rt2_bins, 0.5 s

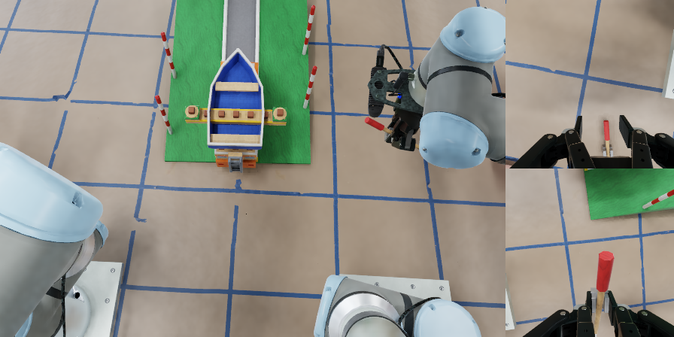R 373 -317 223, 8 -1 -100, 99 -12 8, 23. L 269 543 136, 6 -15 -99, -98 -18 -3, 53. Camera -4 -44 900, 39 1 -92, 5 -100 1

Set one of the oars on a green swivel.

0 133 148 132 127 127 132 255 121 145 121 135 130 131 100
